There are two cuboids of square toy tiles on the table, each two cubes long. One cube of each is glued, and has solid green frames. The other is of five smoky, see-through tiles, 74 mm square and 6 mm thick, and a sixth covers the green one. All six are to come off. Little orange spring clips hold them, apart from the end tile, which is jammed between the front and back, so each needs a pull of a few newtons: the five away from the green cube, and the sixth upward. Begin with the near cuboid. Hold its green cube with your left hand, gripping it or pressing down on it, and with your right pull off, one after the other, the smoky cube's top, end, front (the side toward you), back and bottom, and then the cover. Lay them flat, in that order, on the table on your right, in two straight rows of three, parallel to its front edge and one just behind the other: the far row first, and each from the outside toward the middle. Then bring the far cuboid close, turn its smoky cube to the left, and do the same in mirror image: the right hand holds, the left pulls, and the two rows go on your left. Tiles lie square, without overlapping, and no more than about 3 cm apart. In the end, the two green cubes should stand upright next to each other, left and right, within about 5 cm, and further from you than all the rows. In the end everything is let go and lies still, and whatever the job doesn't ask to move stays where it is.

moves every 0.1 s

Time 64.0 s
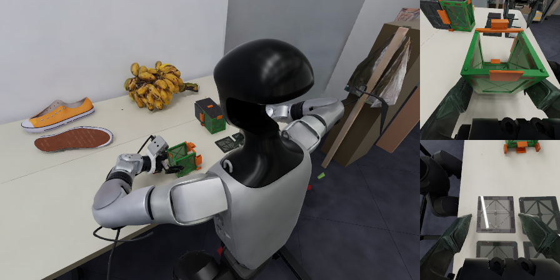C542 R529638383444576467450502587081e583579369 L470634371570546555563497422073e449596303

L483488525505469498490
L482488525505468499490
L481488525505467499490
L479487524505467499490
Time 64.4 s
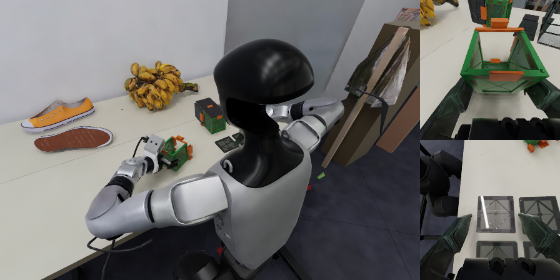C542 R529638383444576467450502587081e583579369 L463634377542546578588499453073e449596298

L479487524505467499490
L478487523504467499490
L479487523504467499490
L480488522505468499490e508517512
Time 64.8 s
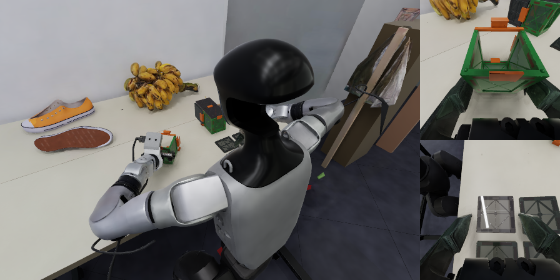C542 R529638383444576467450502587081e583579369 L455634383507546588600501492073e450599300

L479488522505467499490e511519516
L476488521504466500490
L474489519503466500490
L478489516504473500490
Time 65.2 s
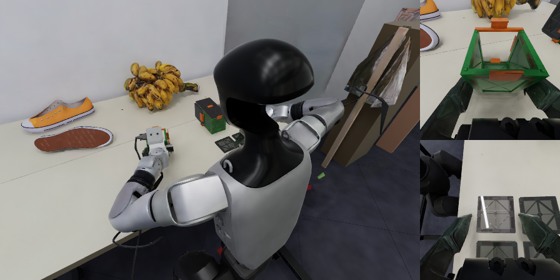C542 R529638383444576467450501587081e583579369 L449634389473546585595501530073e454605306

L482489512504479500490
R498485503501504501500 L485489510504484500490
R497469505501507502500 L488490510504486500490
R491471514501521506500 L493490508504491500490
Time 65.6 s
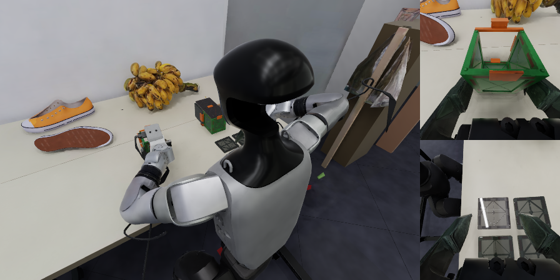C542 R529632385441576472456500590081e584575368 L445634391457545578588502547073e457607311

R484482522501532511500 L496490506504495500490
R483493527502540513500 L499494505503498500490
R483496530503542513500 L500498505503499500490
R485498530502542513500 L501502505503500500490
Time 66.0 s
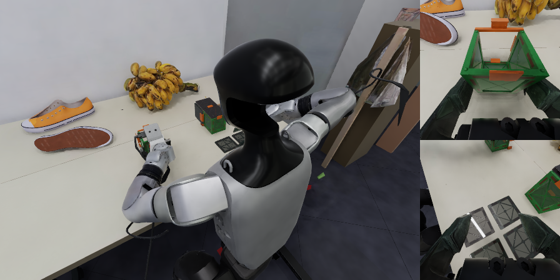C542 R523628395425566507502492600081e585571366 L443634392455544577587501550073e458607312

R487499530502543513500 L502505504
R488500530502543512500 L502505502
R488500529502543512500 L503505500
R489500529502542512500 L504505499499500499514
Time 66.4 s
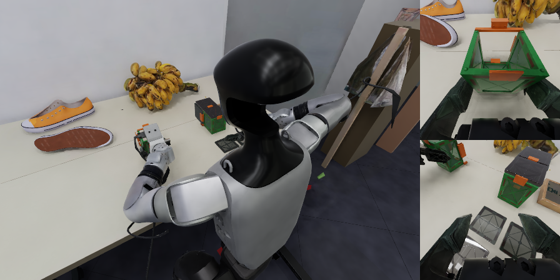C542 R517628406431553548554494584081e584577368 L443634393454542579587501550074e459608313

R490498530503541512500 L504505499499500499510
R493498524503533509500 L504502500500500499507
R496498519502526506500e487535505 L503493505503500499500
R499498515502519504500e489527503 L506489499503500499500
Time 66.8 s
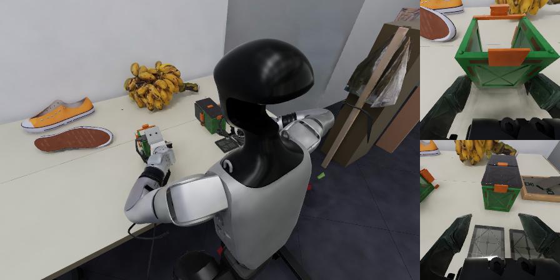C542 R514628414449546572582501557081e580589371 L444637391454545577587502550080e459608312

R498497514503515503500 L509487491
R500497509503509501500 L512486486
R499497505503504501500 L512488483
R500498502 L514486481
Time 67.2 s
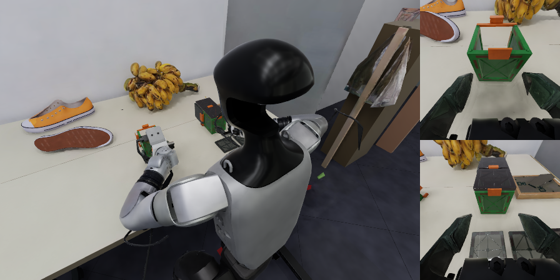C542 R514627416456545578588501548081e578594371 L447633386454544578586501550080e457608308

R499498501 L515485478
R498498500 L511488486
R498499500 L506493494
L501498499
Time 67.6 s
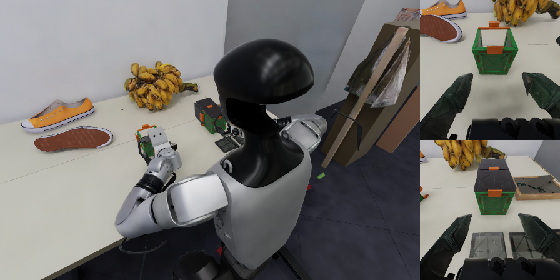C542 R514627416456543579588501548081e578594371 L450630382455543578587501550080e456608304

hold
hold
hold
hold
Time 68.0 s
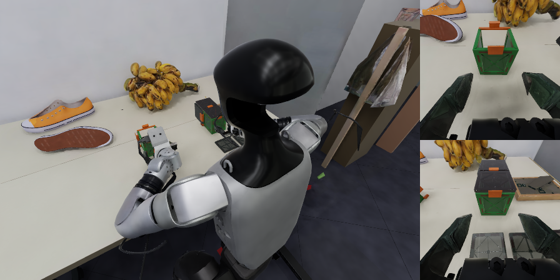C542 R514627416456543579588501548081e577595371 L450630382455543578587500550080e456608303

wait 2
R497504508 L500496495498506500500
R494508516 L499492489496513500500
R494509518 L500485480492524500500
R495508516 L503481475489532499500
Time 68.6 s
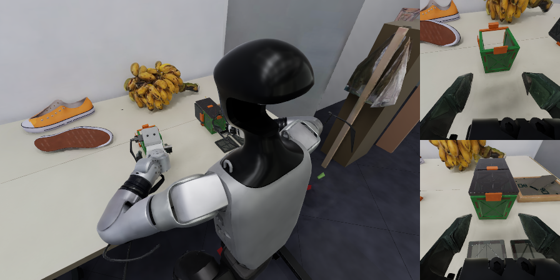C542 R512629421457543579588502547081e575597372 L448626376469548582594505533080e451600297

R496506512 L505477471487537498500
R495505510 L506475471487539497500
R495504509 L504474470487539497500
R494504510 L499475468487538498500
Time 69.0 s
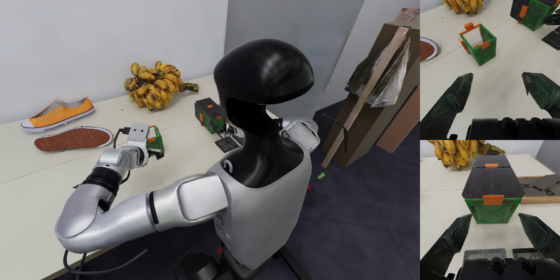C542 R510632425457543579588502547081e572598373 L450617366511562578598504483080e447582287

R493505512 L495479472489531499500
R493506513 L493485475490525500500
R492506514 L493491481492518500500
R492506515 L492493485494513501500
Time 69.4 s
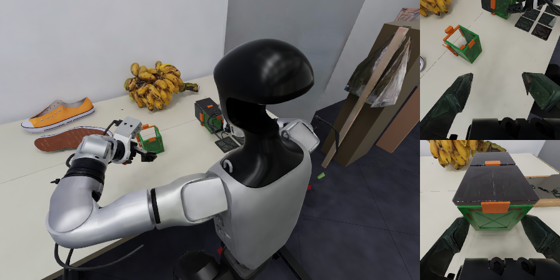C542 R508634429457543579588502547081e568600374 L449611358535569564588500452080e447577287

R495504510 L493496492496506501500
R499501505 L494498497
R499498501500500499479 L495499500
R498498501500500499479 L496499500
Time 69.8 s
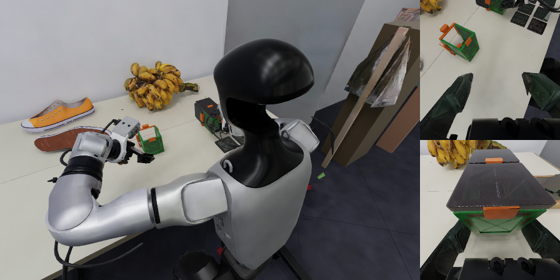C542 R507635430456543579588501548073e567601375 L448611357537571560586499449080e447576288

R499498501500500500488 L496498501
R498498501500500500488 L497498501
R499498500500500500488 L498499501
hold
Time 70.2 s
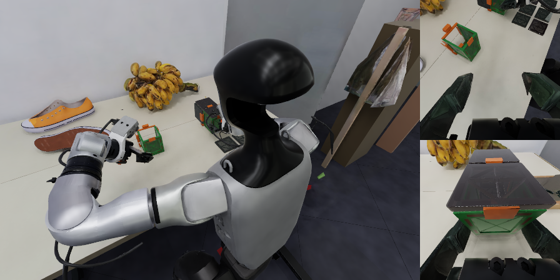C542 R507635430457544579588501548073e566600375 L448611357536571561586499449080e447576288

hold
hold
hold
R499488500
R499476500500499500490
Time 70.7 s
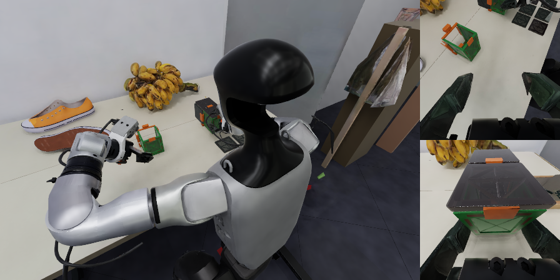C542 R507634430457546578588500548073e567599375 L448611357536571561586499450080e447576288

R497475490501490501490
R493477482501481503490
R490485472501473504490
R488492466500469503490
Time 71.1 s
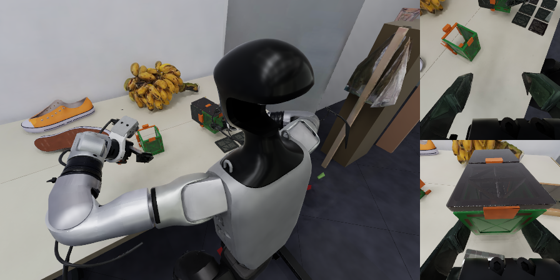C542 R507630423441547566575500566073e573593374 L448611357536571561586499449080e447576288

R488493465501468504490
R488492466502468504490
R489493465502468504490
R491494465502468503490
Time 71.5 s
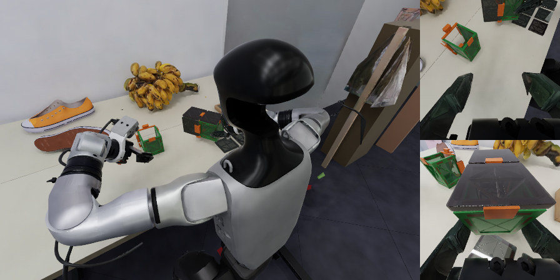C542 R504630410420546538544502590073e578589372 L448611357536571561586499449080e447576288

R491494465501467503490
R493496466501468503490
R495497468501469503490e499506499
R495496468502468503490
